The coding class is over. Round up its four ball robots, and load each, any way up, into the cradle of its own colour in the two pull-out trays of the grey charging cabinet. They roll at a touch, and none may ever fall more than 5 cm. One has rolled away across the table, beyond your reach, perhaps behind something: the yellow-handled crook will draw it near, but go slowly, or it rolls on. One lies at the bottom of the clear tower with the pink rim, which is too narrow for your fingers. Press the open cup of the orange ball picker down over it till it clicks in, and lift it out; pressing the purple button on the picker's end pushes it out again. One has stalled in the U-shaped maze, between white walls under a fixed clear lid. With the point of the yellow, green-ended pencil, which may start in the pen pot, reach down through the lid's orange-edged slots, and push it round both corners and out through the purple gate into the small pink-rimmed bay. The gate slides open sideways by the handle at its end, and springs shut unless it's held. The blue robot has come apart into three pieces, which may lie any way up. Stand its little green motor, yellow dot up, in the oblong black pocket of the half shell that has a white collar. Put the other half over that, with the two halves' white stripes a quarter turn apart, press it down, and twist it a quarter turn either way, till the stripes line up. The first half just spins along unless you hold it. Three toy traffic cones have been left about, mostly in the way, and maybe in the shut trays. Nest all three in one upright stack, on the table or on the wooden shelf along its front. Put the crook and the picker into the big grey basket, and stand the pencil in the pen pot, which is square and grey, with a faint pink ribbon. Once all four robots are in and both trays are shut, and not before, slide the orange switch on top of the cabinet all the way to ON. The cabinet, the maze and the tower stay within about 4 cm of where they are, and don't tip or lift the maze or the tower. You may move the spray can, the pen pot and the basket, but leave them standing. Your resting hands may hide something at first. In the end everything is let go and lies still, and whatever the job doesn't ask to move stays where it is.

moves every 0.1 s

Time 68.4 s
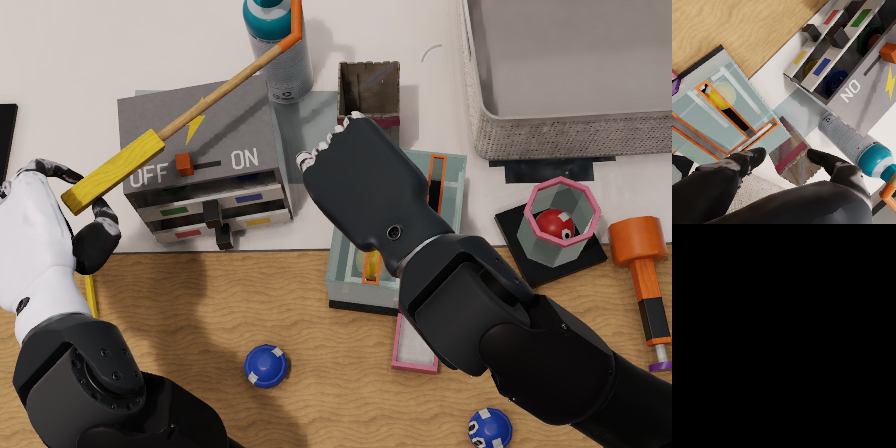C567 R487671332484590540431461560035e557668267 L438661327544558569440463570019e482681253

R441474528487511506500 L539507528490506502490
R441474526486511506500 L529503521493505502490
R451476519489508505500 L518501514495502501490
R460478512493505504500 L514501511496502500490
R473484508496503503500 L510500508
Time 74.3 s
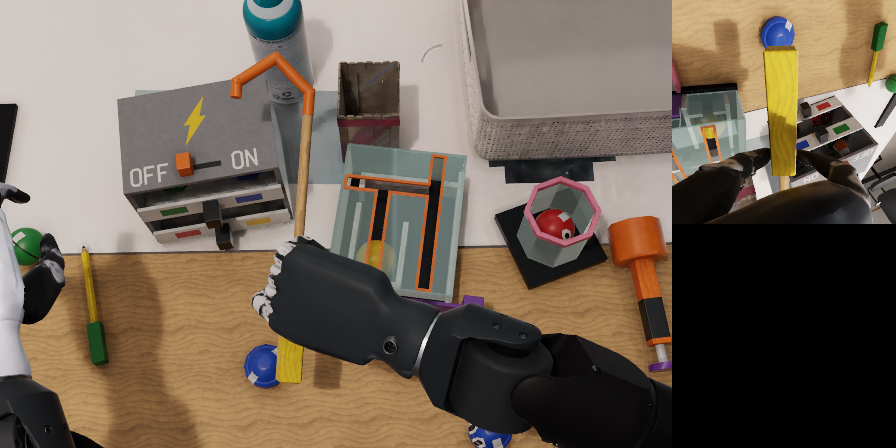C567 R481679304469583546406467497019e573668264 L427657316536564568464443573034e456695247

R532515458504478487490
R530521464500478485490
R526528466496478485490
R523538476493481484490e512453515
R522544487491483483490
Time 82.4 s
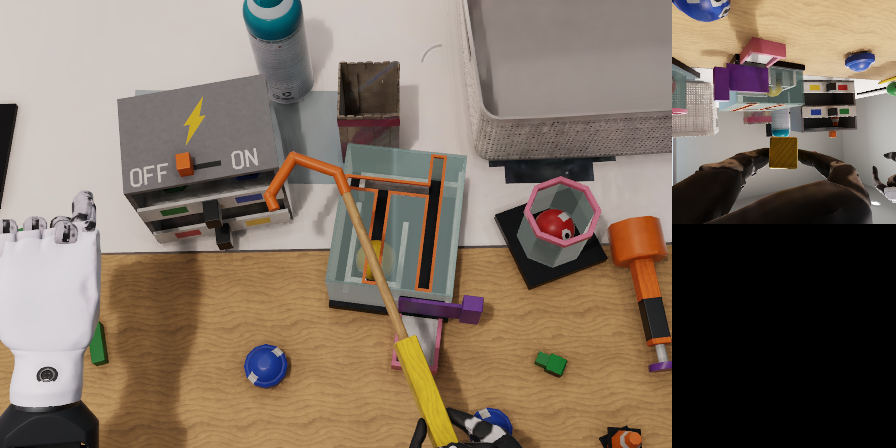C567 R512684281466534588406494466019e609662239 L435667319505565576536428559034e430704224

R533465546504511502490e515477496 L522534507503513531500e460492483
R534469550503511501490e513479497 L523534508504514530500e458489490
R534474550501511500490 L522534508504514531500
R533479551498510499490 L523533509504514531500
R532478553498509498490 L525531510505514530500
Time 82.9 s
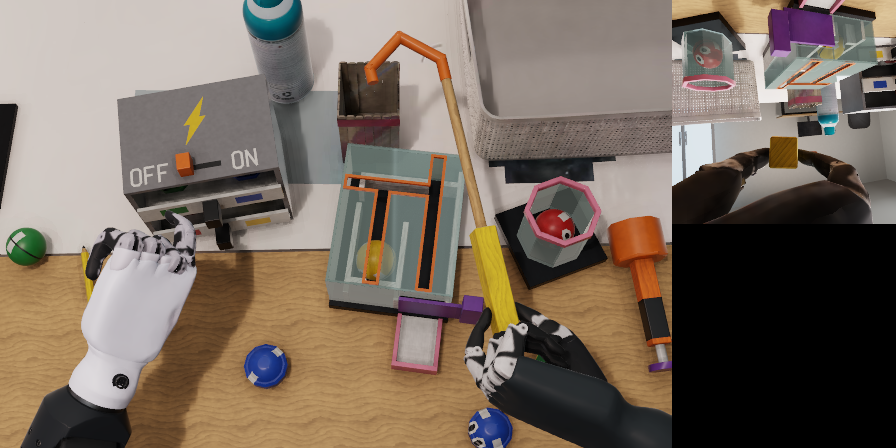C567 R527674302481538591402491483019e613652240 L447682323491555583580455539034e416700221

R531479555497510497490e501481510 L523529511506514529500
R530480556496510497490e498484512 L522529511506515528500e480484520
R526483557494510498490 L516522509504512522500e483485518
R523485558492510497490 L510515507503508517500
R519488559489511496490 L506508505503505511500
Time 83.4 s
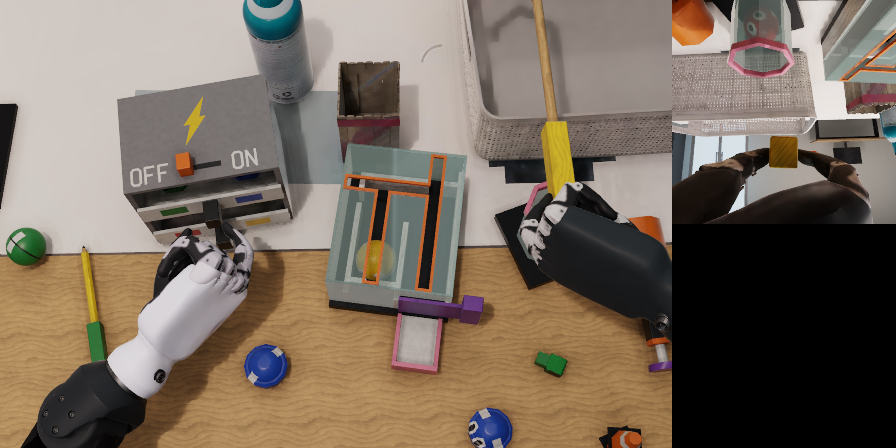C567 R542672327499554584400497501019e610644248 L455693326489544589597486519034e409694228

R513489560488510496490 L505506504502504507500
R505493560484511495490 L503503503501502504500
R498497560480513494490
R485498549482511495490e445461548
R477496539484509496490e439449543
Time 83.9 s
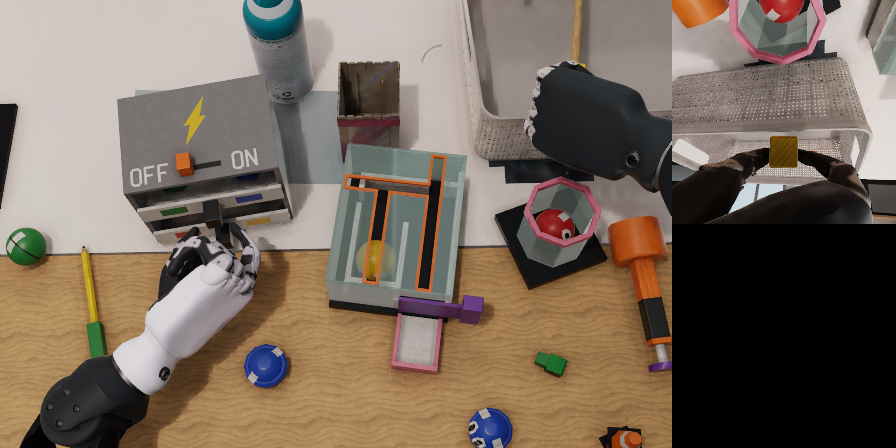C567 R545679350519580556403509521019e594634266 L456694327489542590598490516034e409694229

R481500528492505495490
R488503524499502495490
R491515514
R497522511
R497516508e483502506
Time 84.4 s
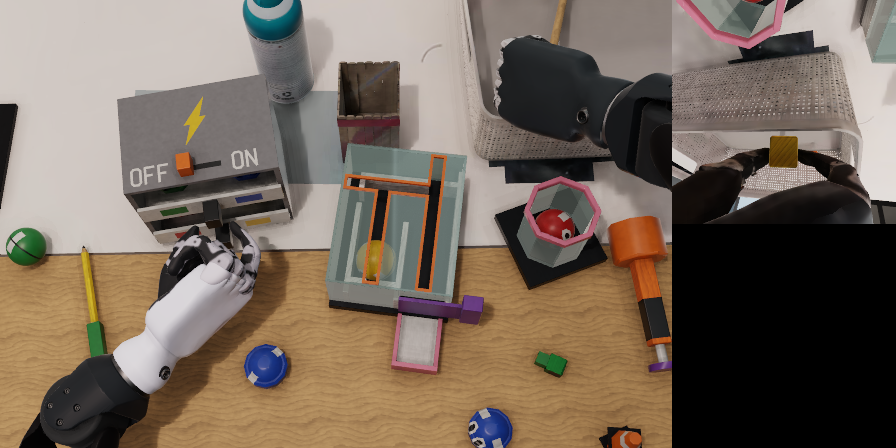C567 R541684359524582552404513524019e579630275 L456694327489542590598491516034e409694229

R498511506e485496505
R500505505
R499504504
R499503502
R499503501
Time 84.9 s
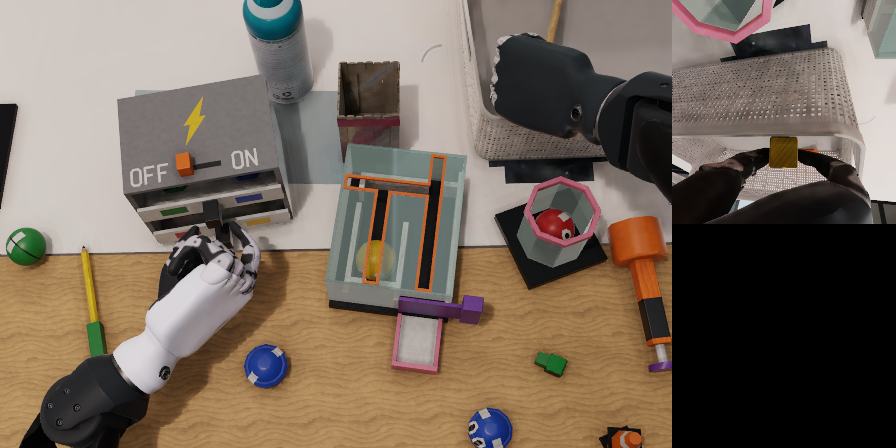C567 R541686362524581553404513524019e574629276 L456694327489542590598491516034e409693229

R499502500e495495502 Le496497501
Re496495501 Le496497501
hold
R499498501
hold
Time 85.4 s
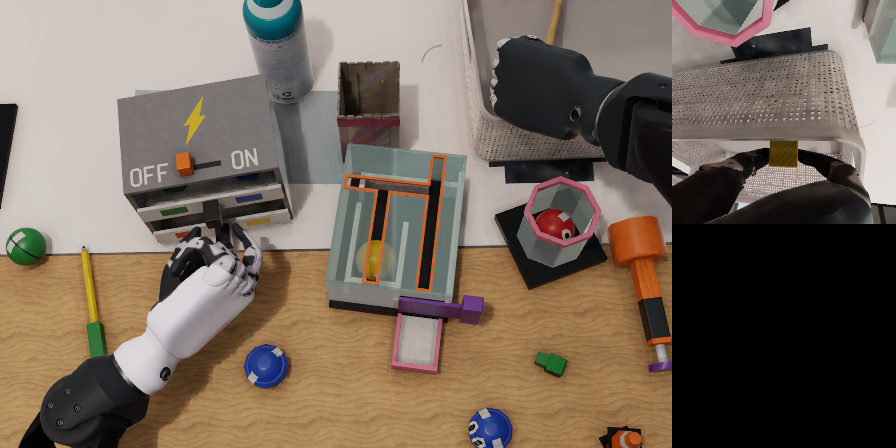C567 R541687361525582552404514524019e573629277 L457694327490541590598491515034e408693230

hold
hold
hold
hold
hold
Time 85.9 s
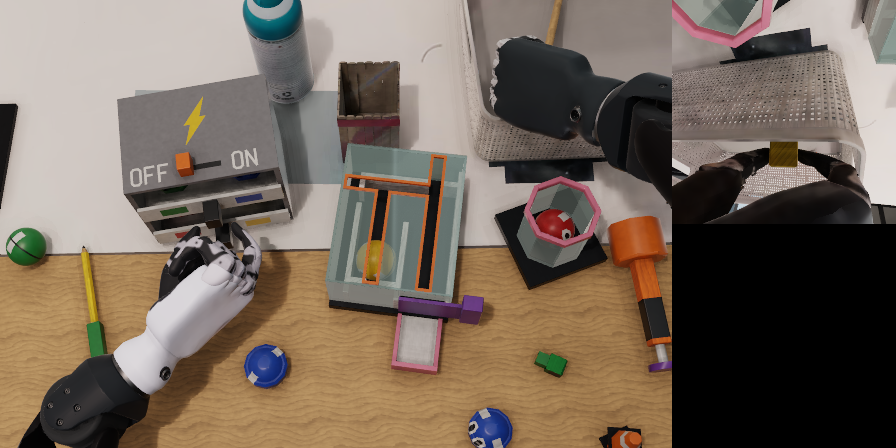C567 R541687361524582552404514524019e573629277 L457694327489541590598491516034e408693230

R500500500500500500522
R501500500500500500522
R501500500500500500513
R500500500500500500505
hold
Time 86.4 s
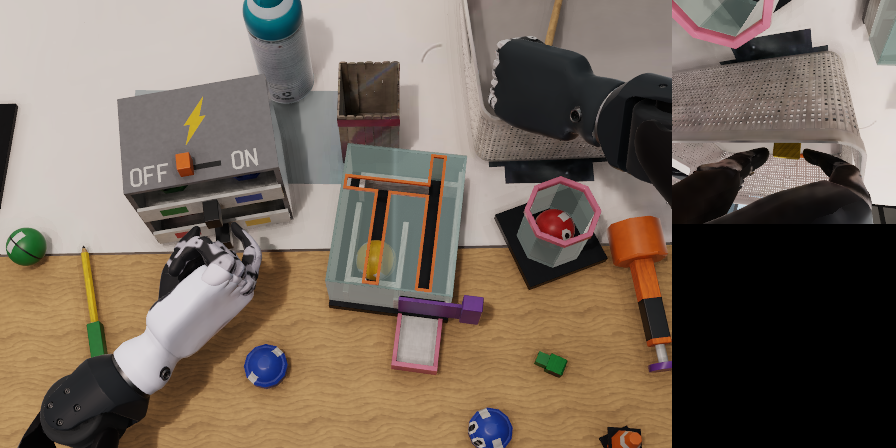C567 R541687361524582552404514524029e573629277 L456694327489541590598491516034e408693230

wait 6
L500503505
L500506511
L500508515
L501508515
L502505511
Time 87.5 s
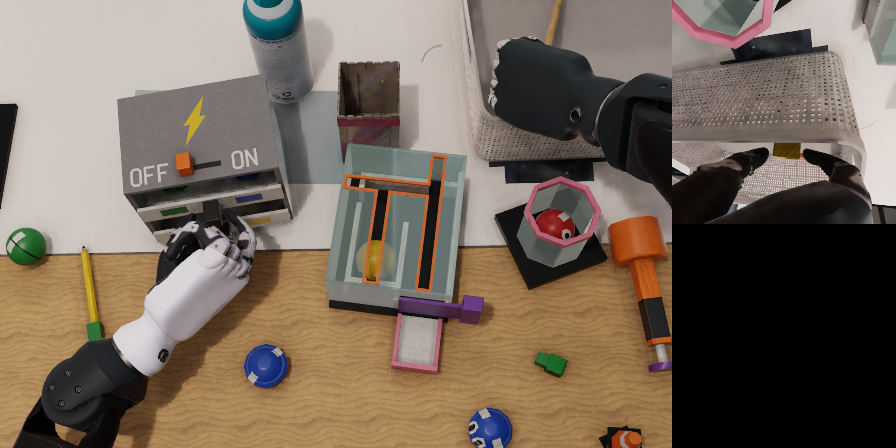C567 R541687361524582552404514524029e573629277 L454698332488542590598492517034e410692233

L502502506
L503500502500501500474
L504500500500501500474
L503501500500501500493
L502501499
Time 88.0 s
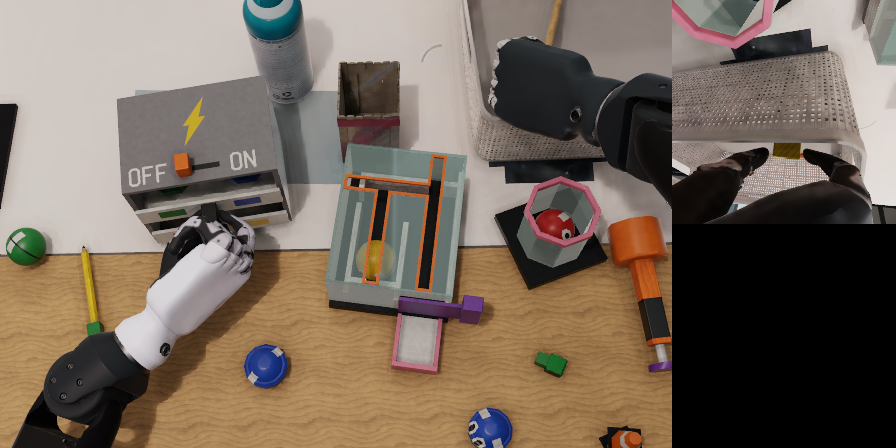C567 R541687361524582552404514524030e573629277 L455698333489542590598492516016e410692234

hold
hold
L503501488
L505501475
L506500468
L507501466
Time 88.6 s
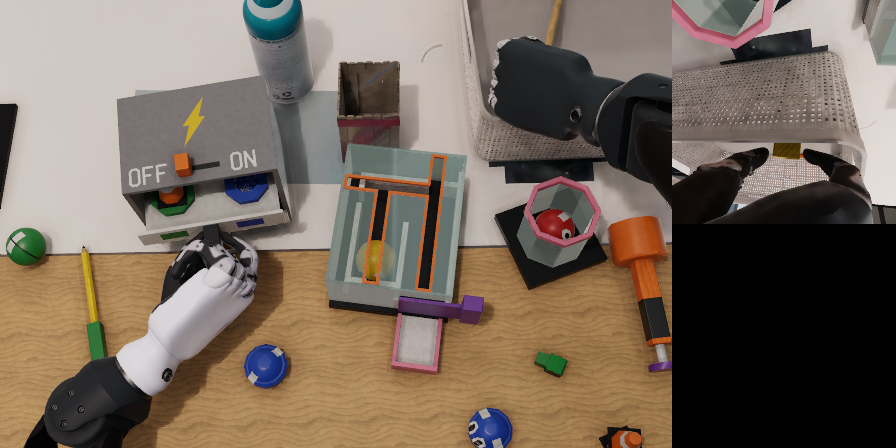C567 R541687361524582552404514524030e573629277 L456698326488541590598492516016e409694229

L506500469
L505501472
L505501477
L504501486e492497491
L503500488e492496494
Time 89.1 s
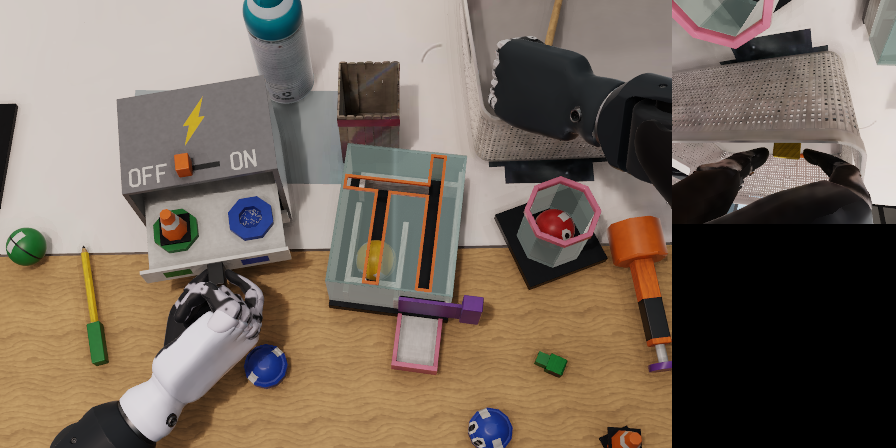C567 R541687361524582552404514524030e573629277 L458698316488541590598491517016e406695220

L504501488
L504501488
L503501489
L503501489
L503501489
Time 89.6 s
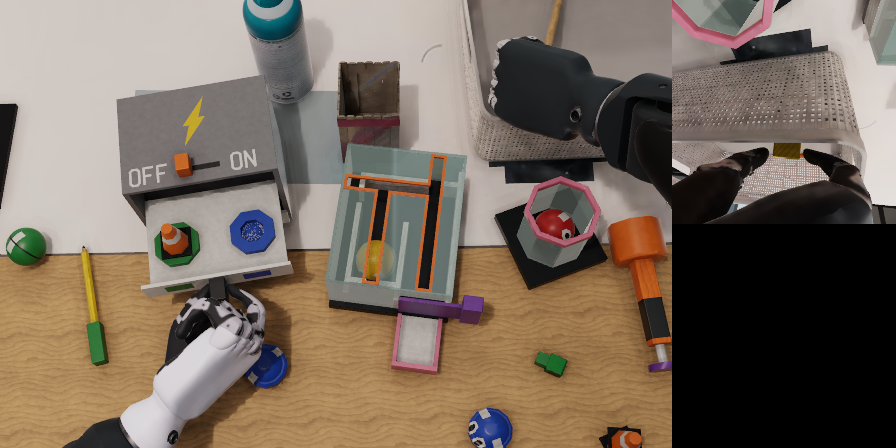C567 R541687361524582552404514524030e573629277 L458698312488541590598491517016e405695218

L503501489
L503501492
L502501495499501500519
L502500497499501500519e495497501
L502500497499501500510
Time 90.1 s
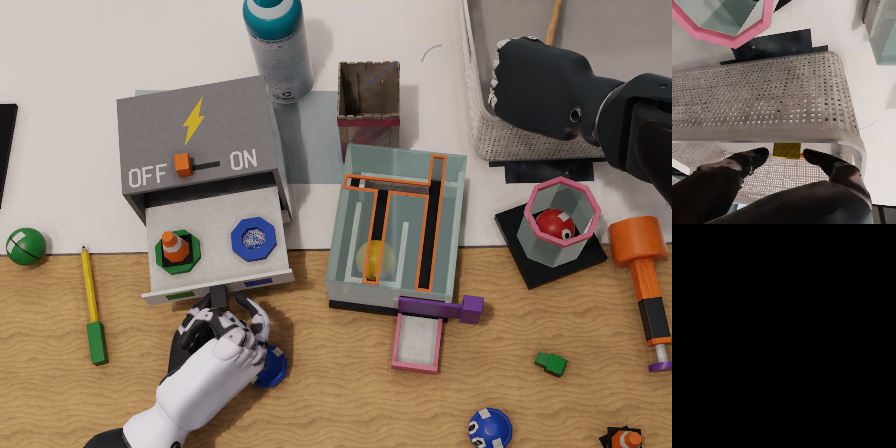C567 R541687361524582552404514524030e573629277 L459698310489542590598491516023e404695216

hold
hold
hold
hold
hold
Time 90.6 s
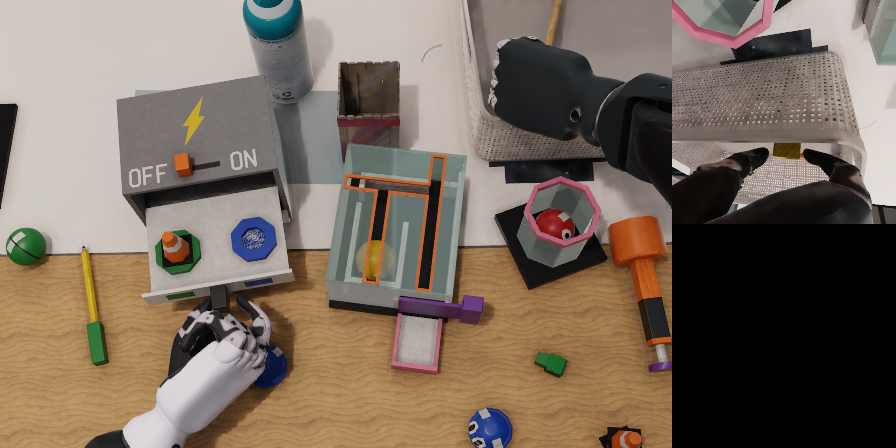C567 R541687361524582552404514524030e574628277 L459698309490542590598491515024e403694216

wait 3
R498485495 L499488491499499500500
R496471491 L498475481498498499500
R486462488504498502500 L484466479490496494500
R481458488509498503500 L468467483481493489500
R466470482512496504505e512479494 L452476500478489489530
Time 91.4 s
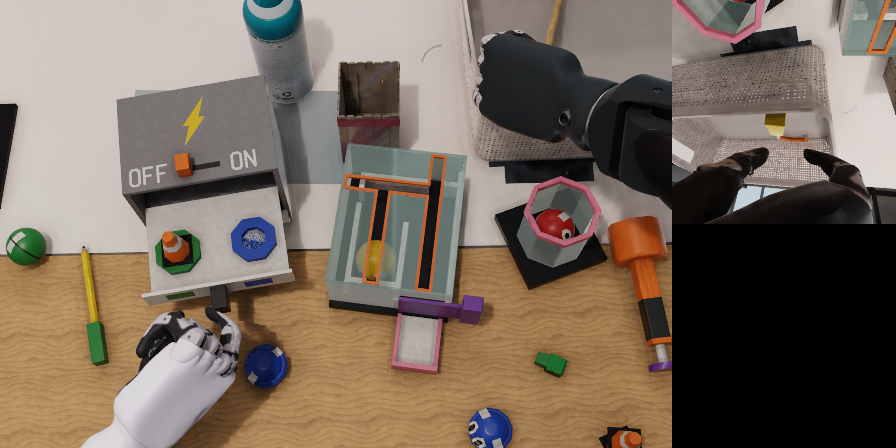C567 R534676356522579558403510523030e578621275 L452687303490563577595483526031e395688213

R455479477513495505505e505488497 L445487513476487489530e462460513
R448488472511494503500 L443501525477486490517e466459521
R442492471510493502500 L442506532479486493505
R440495472509493501500 L446514535480486493500
R438496471508494501500 L450518535480487492500
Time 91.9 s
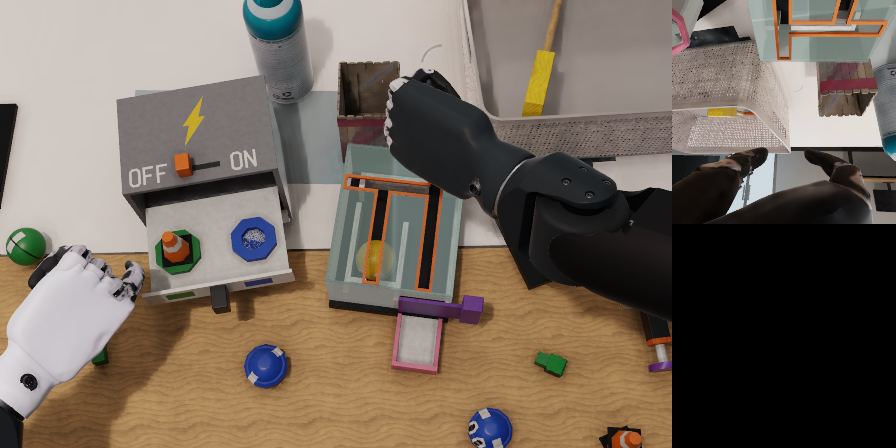C567 R511670346516567573402503518031e575620276 L428692314493591542583483553050e384674222

R438499472508494500500 L450520535480486492500e490471532
R438502472507494500500e469524509 L449518536480485492500e492467537
R438505471506494500500e467531508 L446515535479485494500
R438510470504495501500 L447514534478485493500
R441519471504495498500 L459507527482487493500
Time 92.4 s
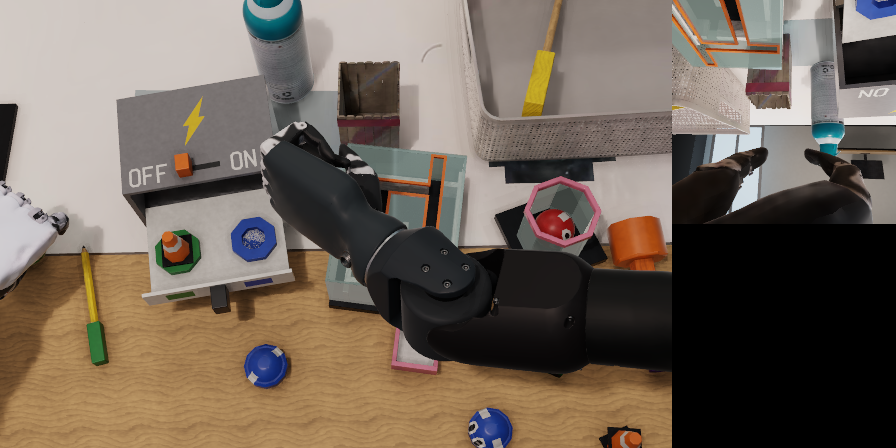C567 R484669336512555583401502512031e559628280 L406703328503600502566496575050e383662238

R439516473505495498500 L468502520487489496500
R440519473505496497500e453536497 L479498513491494498500
R441521474505496497500e453541492 L482498510494495500500e501470520
R444531472501497497500 L489496507498498501500
R447532474502497496500 L495496505
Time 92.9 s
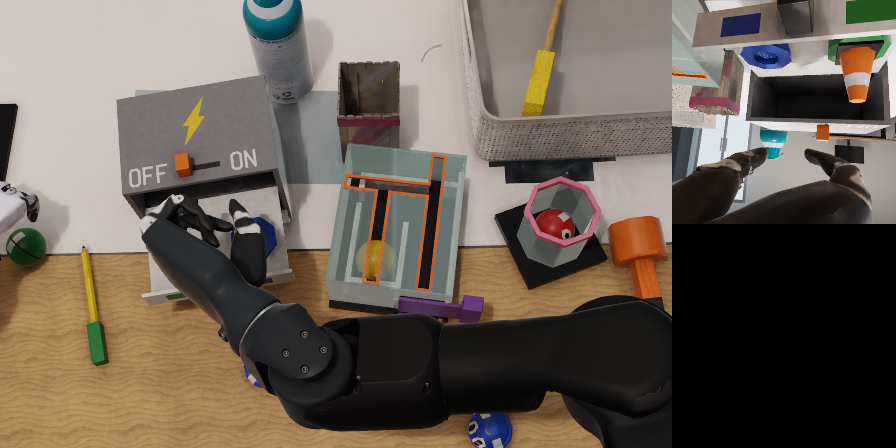C567 R458677327510546588401506508031e538641278 L398704332506599489559505581051e384650248

R456525478503496496500 L498497503
R465521482502496497500e470523486 L499499502e499490503
R477514488501498498500e482520489 Le498488503
R486513492499500499500 L497498501
R493508495 L498497501
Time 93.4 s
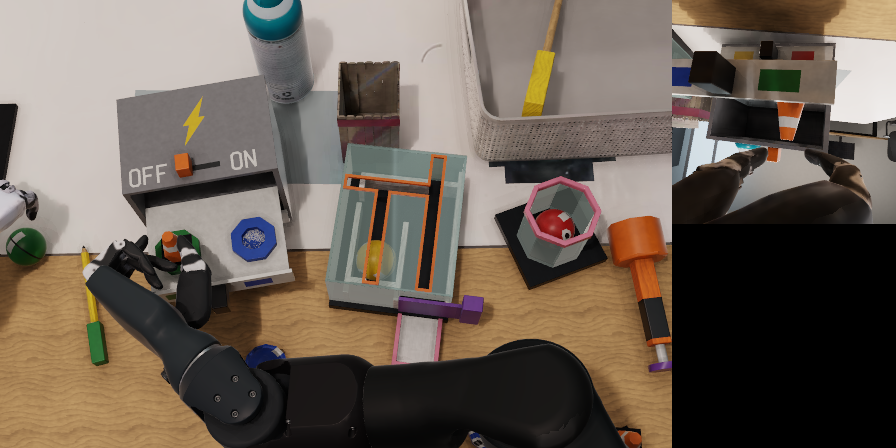C567 R446685322510543590401510506031e525649274 L398704332506599489559505580051e384647249

R496504497 L500500501
R498502498
hold
hold
hold
